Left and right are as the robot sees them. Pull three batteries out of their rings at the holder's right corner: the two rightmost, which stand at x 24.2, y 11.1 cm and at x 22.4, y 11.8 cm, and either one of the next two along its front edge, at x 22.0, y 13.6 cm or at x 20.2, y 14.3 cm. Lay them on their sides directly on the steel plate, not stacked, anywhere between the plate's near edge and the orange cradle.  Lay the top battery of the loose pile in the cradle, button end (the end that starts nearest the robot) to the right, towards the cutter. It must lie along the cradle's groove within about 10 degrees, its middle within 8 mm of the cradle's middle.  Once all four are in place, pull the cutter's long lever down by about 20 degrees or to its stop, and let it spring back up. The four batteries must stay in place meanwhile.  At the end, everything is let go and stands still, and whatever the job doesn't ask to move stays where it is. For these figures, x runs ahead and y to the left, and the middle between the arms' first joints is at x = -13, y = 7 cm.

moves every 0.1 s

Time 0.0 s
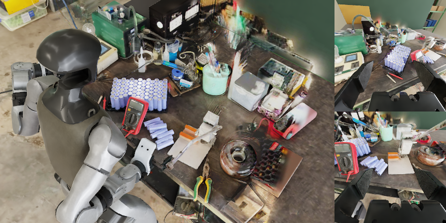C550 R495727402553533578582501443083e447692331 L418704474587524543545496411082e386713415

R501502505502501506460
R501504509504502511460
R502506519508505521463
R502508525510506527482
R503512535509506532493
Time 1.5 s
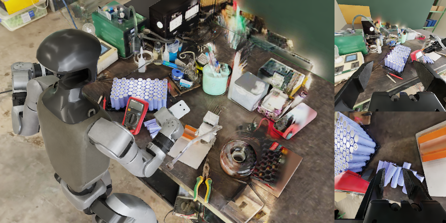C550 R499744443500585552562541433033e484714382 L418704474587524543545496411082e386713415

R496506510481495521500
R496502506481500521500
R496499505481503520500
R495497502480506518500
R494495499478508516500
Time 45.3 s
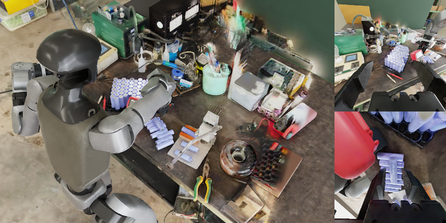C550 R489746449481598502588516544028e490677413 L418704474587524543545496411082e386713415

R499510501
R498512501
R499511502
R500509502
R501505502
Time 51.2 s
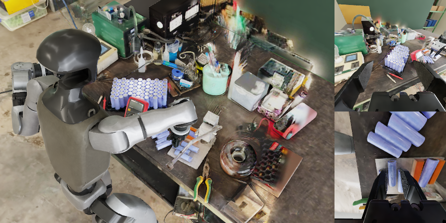C550 R508750422494600504555500584017e509668393 L418704474587524543545496411082e386713415

R507466496492500488477
R511465492486501481490
R515469488482502476500
R517471486480502474500
R521470485480503472500
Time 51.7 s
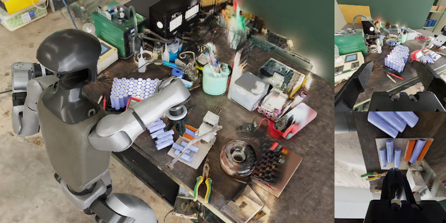C550 R513736420524596484553500585000e503658401 L418704474587524543545496411082e386713415

R521468486481503472500
R522467487481503471500
R524465488482504471500
R525465488482503470500
R535464483485503473500
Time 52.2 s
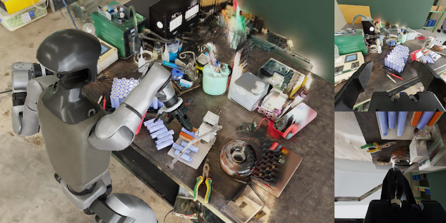C550 R521723415558571460554503584000e492656411 L418704474587524543545496411082e386713415

R543464478487502475500
R544472477492502484500
R539480478495501491500e520496484
R525489486498500496500e518497486
R513493496500499496500
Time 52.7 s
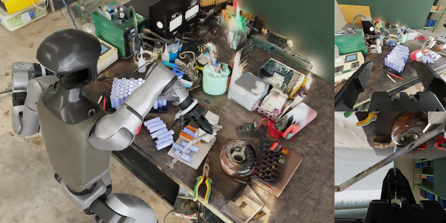C550 R535715407567557453557502582000e495655408 L418704474587524543545496411082e386713415

R503496502499498497500
R503497500
R503497500
R503497500
R503497499
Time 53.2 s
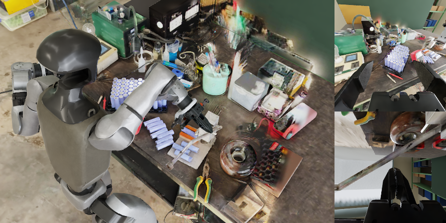C550 R535715408568556453556502583000e495655408 L418704474587524543545496411082e386713415

R503498500
R502499500
hold
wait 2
R498503498
R497506496
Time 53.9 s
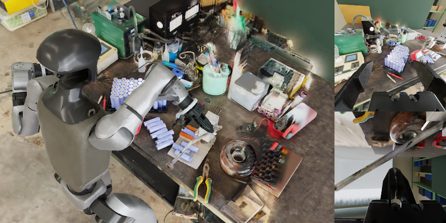C550 R536715407569555453556501583000e495655408 L418704474587524543545496411082e386713415

R495511492
R493515489
R492517489e511515496
R491518488e511517496
R489523488499501503500
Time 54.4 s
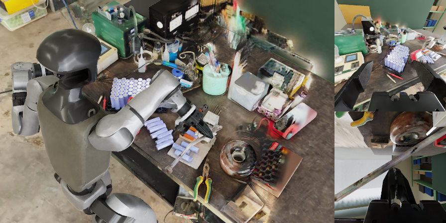C550 R535719405572553455555496584000e498660407 L418704474587524543545496411082e386713415

R488525488498501504500
R488526489498501505500
R488526490499501505500
R489524491499501505500
R490521493499501504500
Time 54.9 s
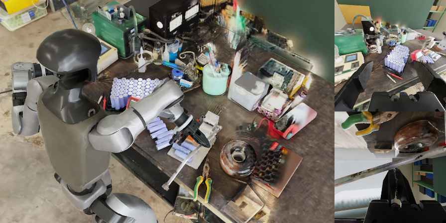C550 R533727401572553455555497583000e500667407 L418704474587524543545496411082e386713415

R491515495498501504500
R491511496498500504500
R492509497498500505500
R492509497498500505500
R492509497498500505500
R492509497498500505500
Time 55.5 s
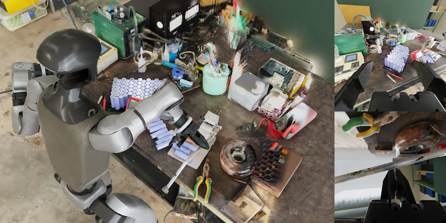C550 R533728401572553455555496583000e500669407 L418704474587524543545496411082e386713415

R493508497499500505500
R494506498499500504500
R494505498499500504500
R494505498499500503500
R495505498499500503500
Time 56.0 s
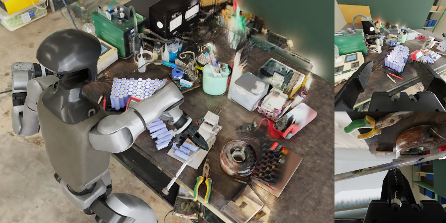C550 R533729401571554455555497583000e500670406 L418704474587524543545496411082e386713415

R495504498499501503500
R495504498499501503500
R495504498499501503500
R496503499
R497503499
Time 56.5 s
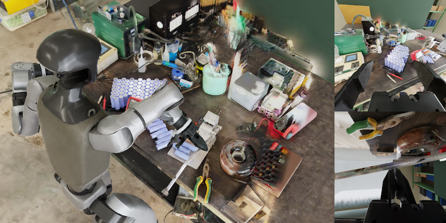C550 R532729401570554454555499583000e500670406 L418704474587524543545496411082e386713415

R498502499
hold
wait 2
R501494502
R502487504
R506476508
